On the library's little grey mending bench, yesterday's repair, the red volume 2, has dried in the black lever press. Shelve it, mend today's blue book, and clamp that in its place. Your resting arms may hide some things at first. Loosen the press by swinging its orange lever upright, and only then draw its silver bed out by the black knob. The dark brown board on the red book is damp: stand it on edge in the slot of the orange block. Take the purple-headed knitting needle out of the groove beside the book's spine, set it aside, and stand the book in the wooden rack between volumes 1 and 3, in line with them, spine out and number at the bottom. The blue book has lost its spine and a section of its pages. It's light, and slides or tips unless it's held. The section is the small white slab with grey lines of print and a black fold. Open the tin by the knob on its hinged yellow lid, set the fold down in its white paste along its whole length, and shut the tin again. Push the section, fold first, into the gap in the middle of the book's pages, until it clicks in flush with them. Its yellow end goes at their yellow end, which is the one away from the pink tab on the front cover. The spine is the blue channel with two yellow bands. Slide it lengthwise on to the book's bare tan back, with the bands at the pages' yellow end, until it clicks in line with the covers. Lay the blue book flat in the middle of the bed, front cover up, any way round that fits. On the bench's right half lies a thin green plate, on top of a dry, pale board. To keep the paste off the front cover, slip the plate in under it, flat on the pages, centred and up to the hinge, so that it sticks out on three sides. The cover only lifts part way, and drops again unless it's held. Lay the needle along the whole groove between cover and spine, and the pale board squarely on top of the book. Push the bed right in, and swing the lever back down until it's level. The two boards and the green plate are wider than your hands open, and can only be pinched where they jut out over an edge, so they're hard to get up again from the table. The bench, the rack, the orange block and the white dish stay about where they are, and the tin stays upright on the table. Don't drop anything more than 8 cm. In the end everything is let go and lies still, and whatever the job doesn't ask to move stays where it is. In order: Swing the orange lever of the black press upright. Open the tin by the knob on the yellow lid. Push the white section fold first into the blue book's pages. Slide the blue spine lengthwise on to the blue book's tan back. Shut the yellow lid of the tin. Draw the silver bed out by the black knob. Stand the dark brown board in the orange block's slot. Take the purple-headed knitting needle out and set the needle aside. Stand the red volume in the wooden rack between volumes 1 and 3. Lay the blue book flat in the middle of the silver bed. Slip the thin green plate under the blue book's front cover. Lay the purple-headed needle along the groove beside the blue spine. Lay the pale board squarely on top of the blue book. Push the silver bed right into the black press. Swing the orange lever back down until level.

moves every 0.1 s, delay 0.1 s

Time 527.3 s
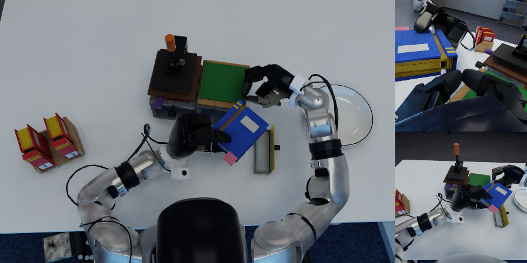C570 R525669331411522459455484588000e565670281 L513667307600504501504400501032e440685280

R496497499
R497498499
R497498499
R497498499
